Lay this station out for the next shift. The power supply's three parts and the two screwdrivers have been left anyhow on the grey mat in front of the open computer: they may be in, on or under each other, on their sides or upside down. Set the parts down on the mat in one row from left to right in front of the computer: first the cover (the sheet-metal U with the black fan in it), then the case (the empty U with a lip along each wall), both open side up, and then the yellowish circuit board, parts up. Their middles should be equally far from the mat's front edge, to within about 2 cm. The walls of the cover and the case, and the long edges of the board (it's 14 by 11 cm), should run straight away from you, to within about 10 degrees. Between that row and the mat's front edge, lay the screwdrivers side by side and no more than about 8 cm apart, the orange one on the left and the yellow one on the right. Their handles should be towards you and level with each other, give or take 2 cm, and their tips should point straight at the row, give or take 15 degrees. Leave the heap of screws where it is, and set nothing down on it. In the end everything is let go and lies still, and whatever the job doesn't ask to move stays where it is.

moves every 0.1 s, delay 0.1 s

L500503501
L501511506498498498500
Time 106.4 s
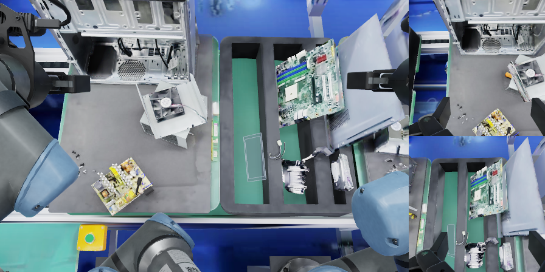C570 R578638327498588548600502500088 L436638328498587550600504498088

L503523512496496497500
L507535518494494495500
L512546521493492495500
L517554523491491495500
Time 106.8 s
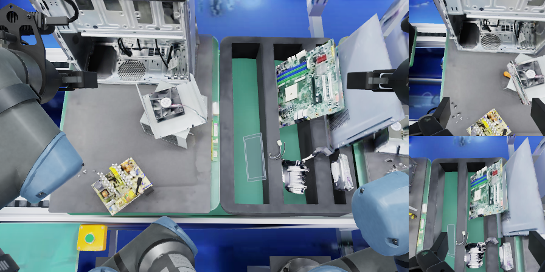C570 R578638327498588548600502500088 L438649333499590544600499504088

L523561523490490496500
L529565522491489497500
L534567518492488498500
L537566514493489499500
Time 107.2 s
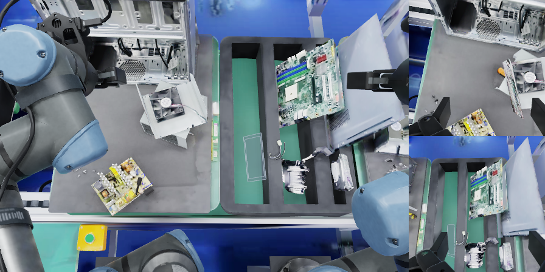C570 R578638327498588548600502500088 L447672341498594534598496518088

L537562508493490501500
L535555504494491502500
L531546500496492502500
L524535499498494501500
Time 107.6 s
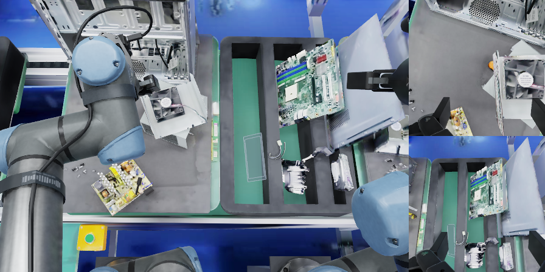C570 R578638327498588548600502500088 L460692343493596526595499530088

L515522498499496501500
L506509499
L502502500
hold
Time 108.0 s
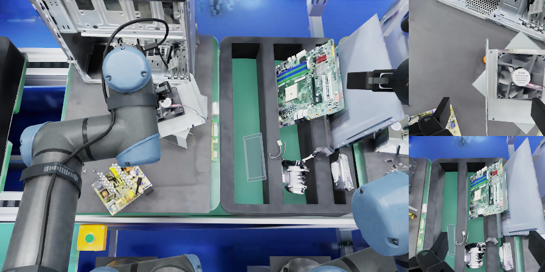C570 R578638327498588548600502500088 L463697343491596525594500534088

hold
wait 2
L499506502500500500460
L499511503500500500460
L498515503500500500460
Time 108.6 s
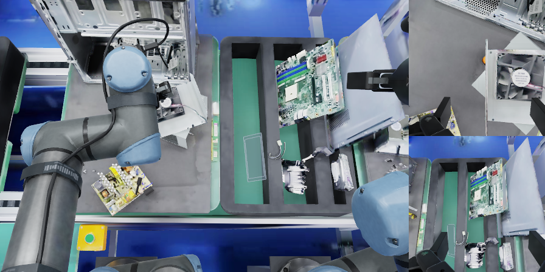C570 R578638327498588548600502500088 L463699344491596525594500534071

L498514502500500500460
L498513502500500500474
L499512502500501500484
L499511502
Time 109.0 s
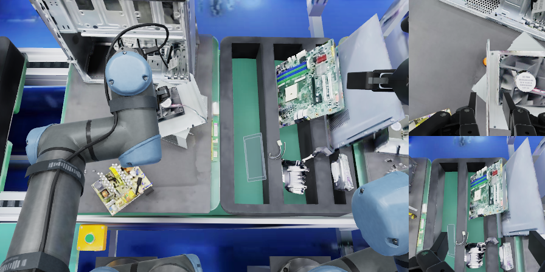C570 R578638327498588548600502500088 L463704345491596525594500533031

L499510502
L499507501
L500506501500500500482
L500506501500500500482
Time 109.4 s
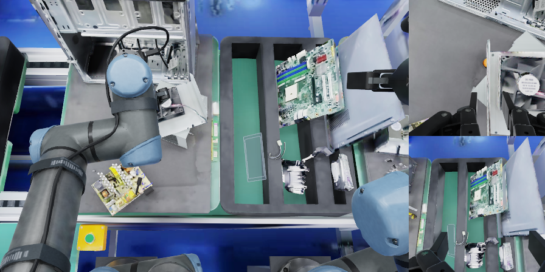C570 R578638327498588548600502500088 L462706345491596525594500533029

L500506501499500500483
L500503500499500500486
L500500500500500500488
L500497500500500500489
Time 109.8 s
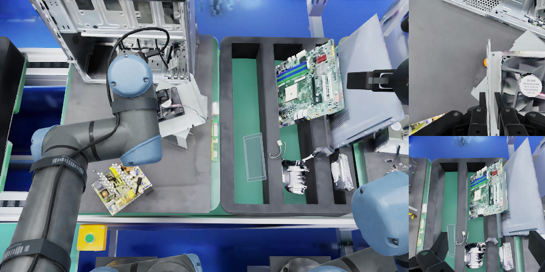C570 R578638327498588548600502500088 L462708345491597524594501533003

L500496500
L500491500
L500486500
L500484501
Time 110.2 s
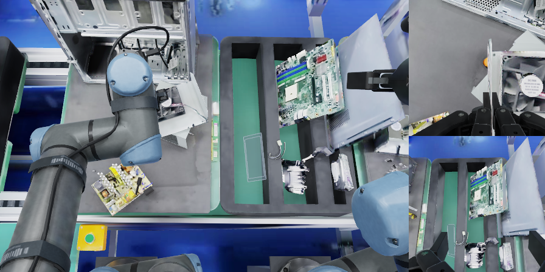C570 R578638327498588548600502500088 L462705345491597524594501533003

L500491500
L500497501
hold
hold
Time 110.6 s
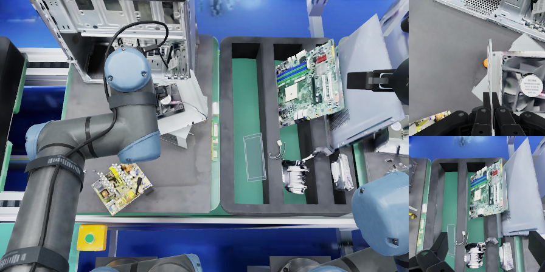C570 R578638327498588548600502500088 L462703346491597524594501533003

L496498501
L484493506500502500497
L468487511499505499497
L452480515498508499497
L443477514498510499497
L440476512499510500497
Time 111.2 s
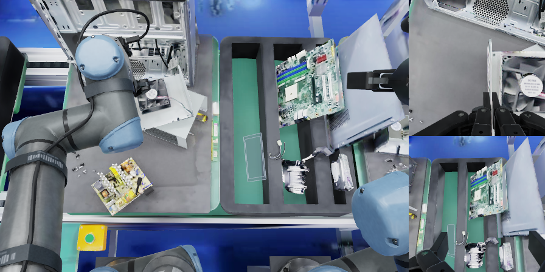C570 R578638327498588548600502500088 L448697350494597523597500525003

L443478508499509500497
L452481505500507500497
L468487502500505500497
L485494501
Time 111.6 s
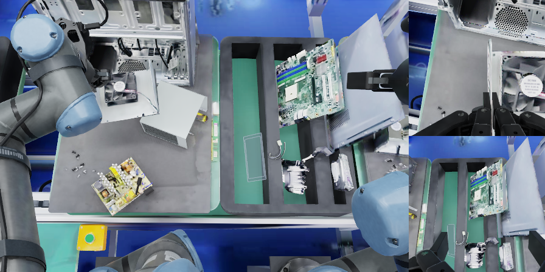C570 R578638327498588548600502500088 L430690352496597523599500515003

L497497500
hold
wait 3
L492507504
L472527511500503499497
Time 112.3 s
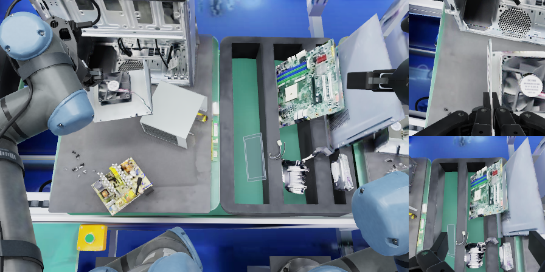C570 R578638327498588548600502500088 L429689352496597523599500515003

L446554517501506499497
L428575516501509499497
L425582509501510500497
L434574501501509501497
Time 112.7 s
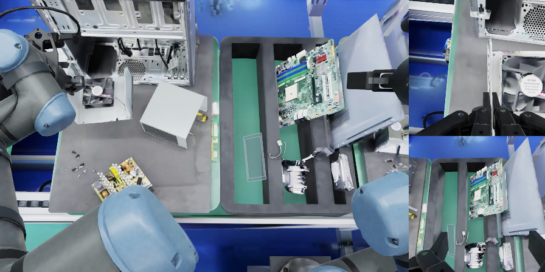C570 R578638327498588548600502500088 L406712358499597525600500505003

L456552496501506500497
L480525496
L496507498
hold
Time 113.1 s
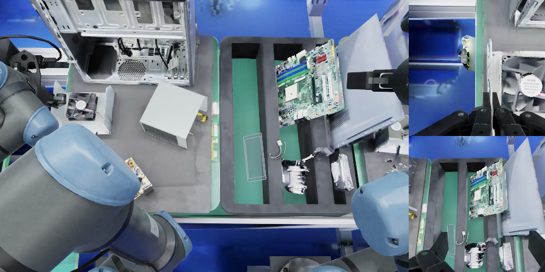C570 R578638327498588548600502500088 L395725357500597526600500500003

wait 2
L500506500
L500511500
L500513500
L500510499
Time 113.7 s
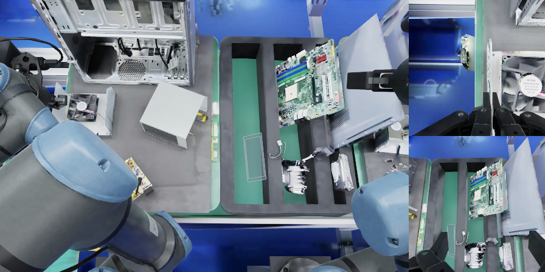C570 R578638327498588548600502500088 L395727357500597526600500500003

L500507500
L500505500500500500515
L500503500500500500515
L500501499500500500515
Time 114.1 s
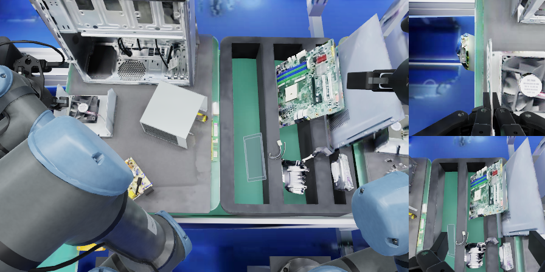C570 R578638327498588548600502500088 L395729357500597526600500500014

hold
L500495498
L500489497
L500484496
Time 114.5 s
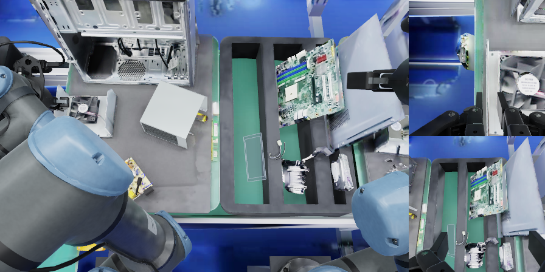C570 R578638327498588548600502500088 L395728356500597526600500500018

L499483496
L499483496
L499487497
L499490498500500501512
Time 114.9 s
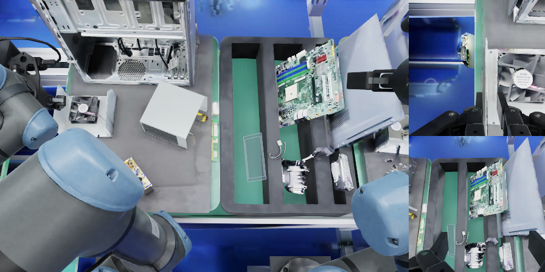C570 R578638327498588548600502500088 L395722355500597526600500500018

L500492498500500500512
L499493499500500500511
L500496500
hold
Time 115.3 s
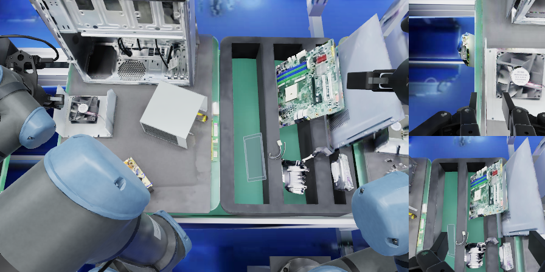C570 R578638327498588548600502500088 L395720354500597526600500500030

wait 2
L505499500499502501500
L519498499496507503500
L539497496492515506500
L558494491488524509500
L571490485485531512500
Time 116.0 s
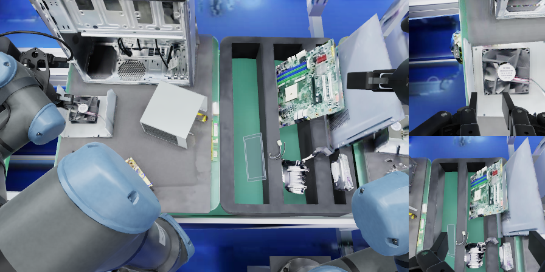C570 R578638327498588548600502500088 L407719353498598518599505484030

L579485477483536515500
L581481470482540518500
L577476463482543520500
L571472459483545521500
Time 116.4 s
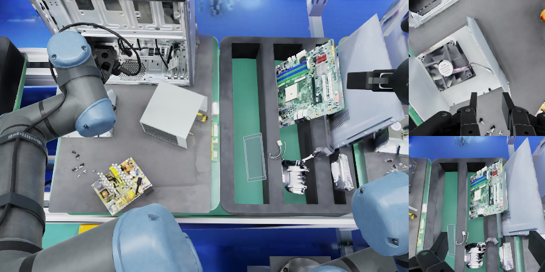C570 R578638327498588548600502500088 L435713343481598501577515438030

L562468458484544521500
L553467460486541520500
L543467464487536519500
L533470471490531517500
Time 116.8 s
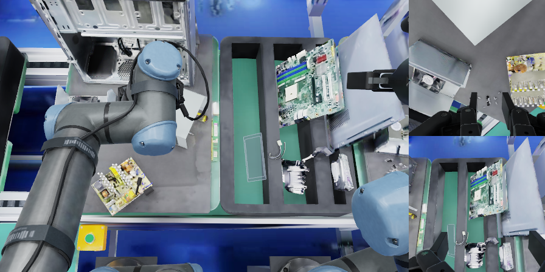C570 R578638327498588548600502500088 L456701328456590499531514406030

L523476478493524513500
L514484487496515508500
L506493493498506504500
L502499498
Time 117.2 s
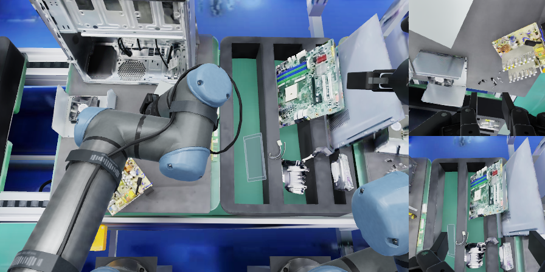C570 R578638327498588548600502500088 L462695322446584504507510401030

hold
hold
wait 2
L507506504500503501500
L526522511498510505500
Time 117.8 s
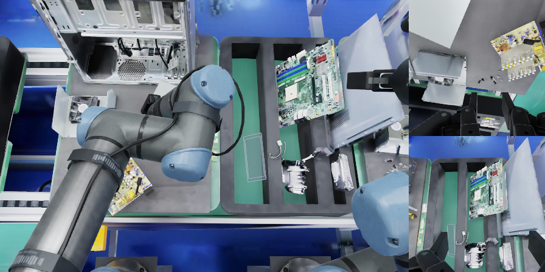C570 R578638327498588548600502500088 L462695323445584505507510401030

L552544516496520511500
L573562513495527516500
L581569504496530517500
L573564494498526515500
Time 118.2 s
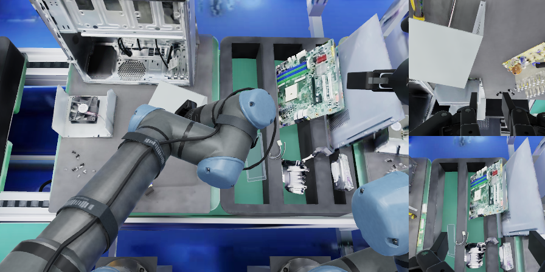C570 R578638327498588548600502500088 L485714327436574519477504403030

L550545490499518510500
L523521493500509505500
L505505498
hold
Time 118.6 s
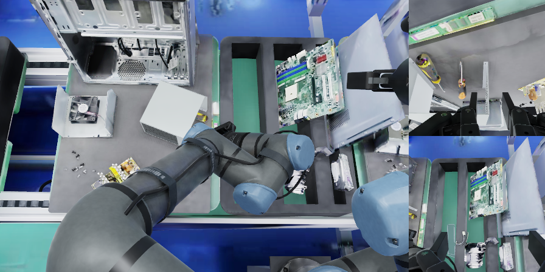C570 R578638327498588548600502500088 L497725325433568529461501408030

hold
hold
L496505501
L492509503
L488512504
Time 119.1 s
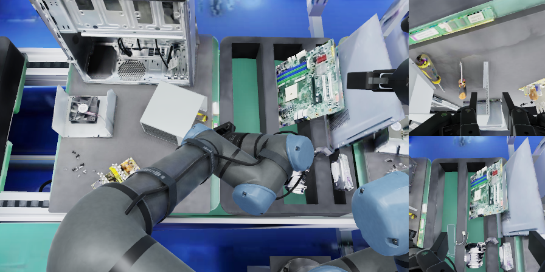C570 R578638327498588548600502500088 L496726326433568529461501408030

L488512505
L488512504
L489512504
L492507502
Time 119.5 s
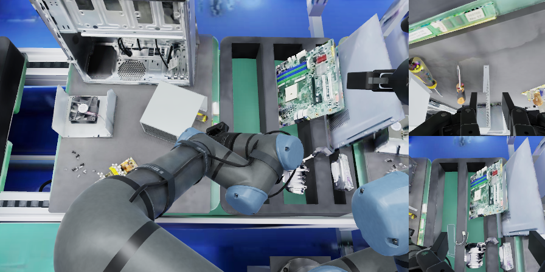C570 R578638327498588548600502500088 L492730327433568529461501408030

L492507503
L492508504
L489512505
L489512505
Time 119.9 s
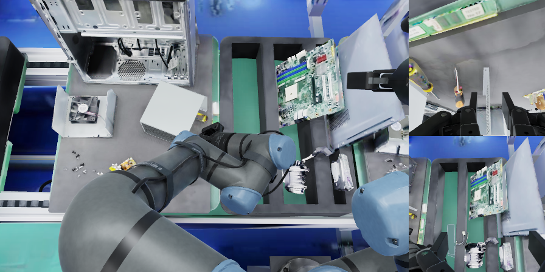C570 R578638327498588548600502500088 L489733329433568529461501408030

L488512504
L488512504
L492508502
L494505502500499500482
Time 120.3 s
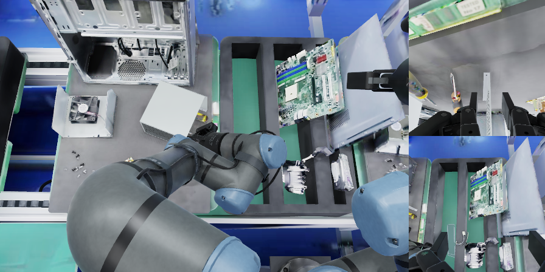C570 R578638327498588548600502500088 L485737330433568529461501408030

L496504502500499500482
L496503502500499500471
L499501500500500500486
L500497500500500500489
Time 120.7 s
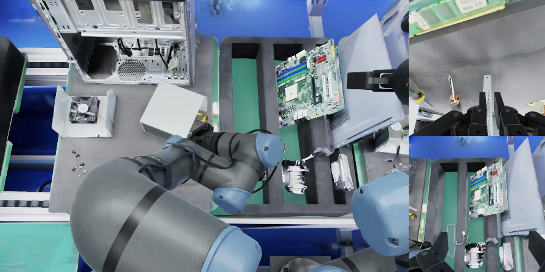C570 R578638327498588548600502500088 L484738330433568528462501408004

L500496500
L500491500
L500486501
L500482501
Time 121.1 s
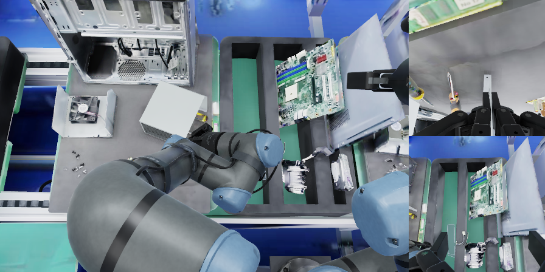C570 R578638327498588548600502500088 L484736330433568528462500408004

L500482501
L500486501
L501486501
L501485501
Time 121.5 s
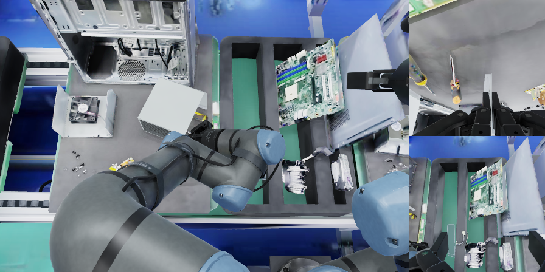C570 R578638327498588548600502500088 L484731330433568528462500408004

L501482501
L500482501
L500482501
L500487500
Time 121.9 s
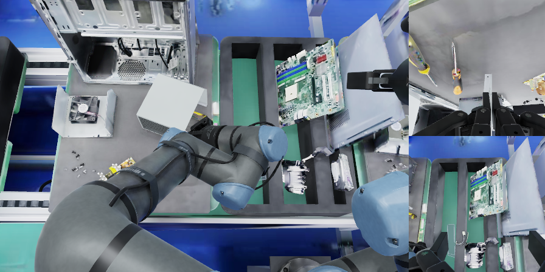C570 R578638327498588548600502500088 L484725330433568528462500408004

L501493501
hold
hold
hold
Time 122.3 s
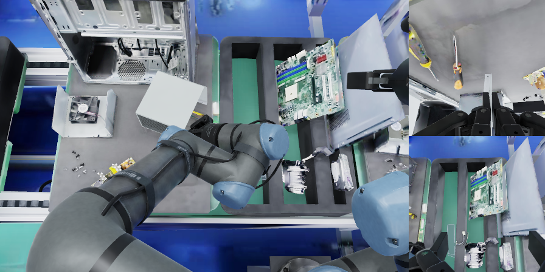C570 R578638327498588548600502500088 L484723330433568528462500408004

hold
L499499501499500500497
L495498502496499498497
L490496503491497496497
L485492504487494493496
L481487504483493491497
L478481502481492488497
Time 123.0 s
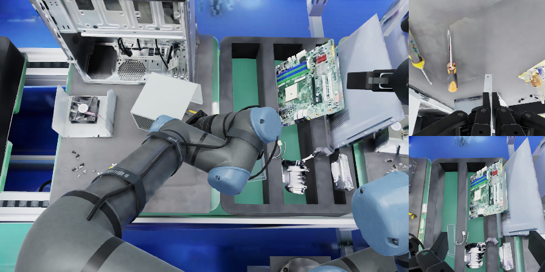C570 R578638327498588548600502500088 L479721331437576514467489406004

L476475499480491485497
L476468495480490481497
L477461491481490479497
L480455488483490477496
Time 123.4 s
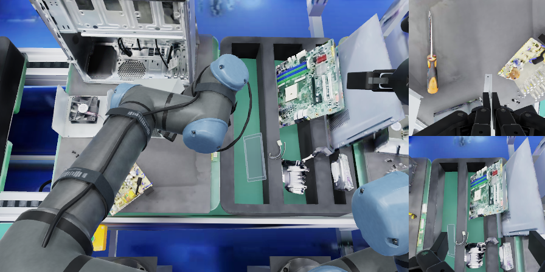C570 R578638327498588548600502500088 L471710330455588486473472408004

L483450485486490476497
L487447483488490475497
L491446481491490475497
L495447482494490477496
